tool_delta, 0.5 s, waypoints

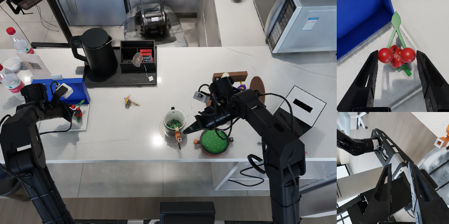R 62 717 319, -79 59 -19, 52 79 32, 20. L -387 843 479, 30 79 54, 85 4 -53, 43. Camera 918, 0 88 48, 100 0 0

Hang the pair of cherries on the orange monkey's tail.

R500500500500500500499 L564611518467516554498
